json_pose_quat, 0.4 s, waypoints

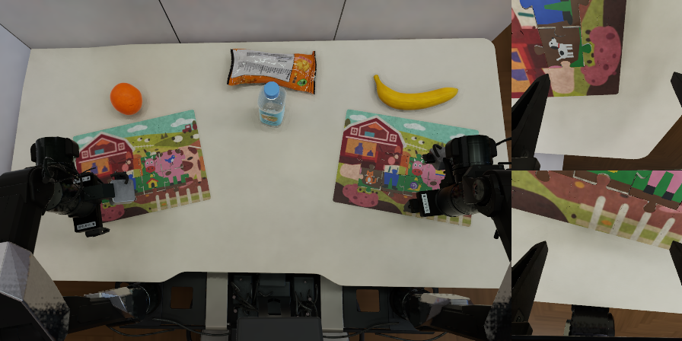R 222 -331 68, 0 1 -100, 11 -99 -1, 97. L 214 368 89, -2 0 -100, -98 -22 2, 97. Camera 147 -2 849, 19 5 -98, 1 -100 -5
{"right": {"position": [0.222, -0.331, 0.068], "rotation": [0.005, -0.998, -0.057, -0.002], "gripper": 0.097}, "left": {"position": [0.214, 0.368, 0.089], "rotation": [0.007, 0.781, -0.624, -0.009], "gripper": 0.097}}

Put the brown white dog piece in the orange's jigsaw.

{"right": {"rotation": [0.001, -0.998, -0.055, -0.002], "gripper": 0.098}, "left": {"position": [0.217, 0.367, 0.091], "rotation": [-0.003, 0.781, -0.624, 0.002], "gripper": 0.098}}
